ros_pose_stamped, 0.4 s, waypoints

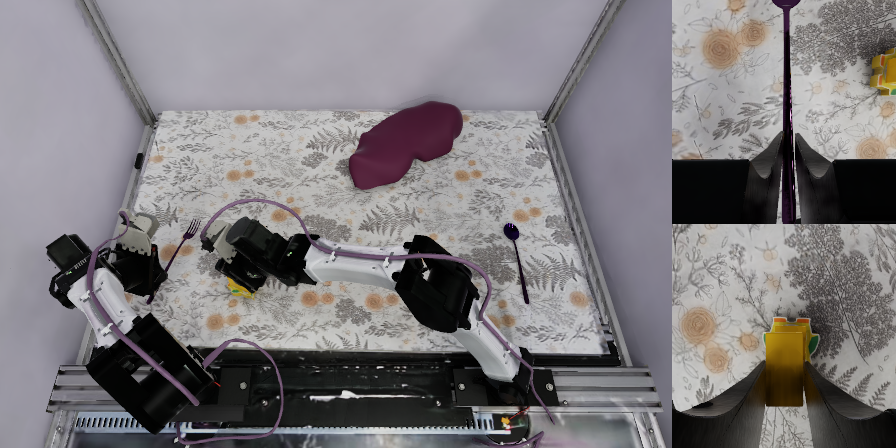R 220 241 81, 24 69 -68, 94 -34 -2, 25. L 213 402 110, 66 -26 -70, -30 -95 7, 8. Camera -175 25 969, 51 1 -86, 0 -100 -1
right_pose: {position: {x: 0.2199, y: 0.2415, z: 0.0811}, orientation: {x: -0.752, y: -0.523, z: -0.324, w: 0.236}}
right_gripper: {position: 0.0247}
left_pose: {position: {x: 0.2127, y: 0.4021, z: 0.1097}, orientation: {x: 0.914, y: -0.124, z: 0.374, w: 0.092}}
left_gripper: {position: 0.0075}

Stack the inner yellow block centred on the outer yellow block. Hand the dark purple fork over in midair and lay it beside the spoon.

right_pose: {position: {x: 0.2250, y: 0.2444, z: 0.0765}, orientation: {x: -0.756, y: -0.506, z: -0.342, w: 0.233}}
right_gripper: {position: 0.0000}
left_pose: {position: {x: 0.2300, y: 0.4111, z: 0.1345}, orientation: {x: 0.894, y: -0.153, z: 0.414, w: 0.074}}
left_gripper: {position: 0.0000}
